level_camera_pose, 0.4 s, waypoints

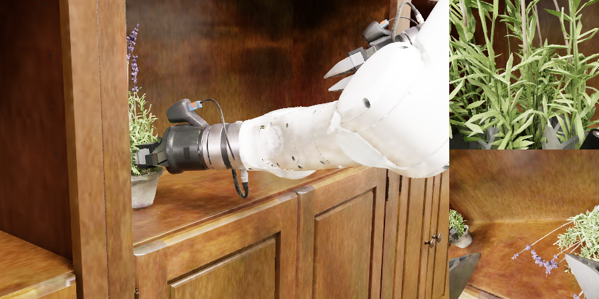R 230 95 1188, -90 42 10, 27 37 89, 87. L -170 197 948, -94 13 33, 33 -1 94, 22. Camera 284, 0 19 98, 100 0 0
R558524547410542510527537589087 L458549487406513533533499594022

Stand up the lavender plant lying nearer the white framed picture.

L457550487406512533533499594000
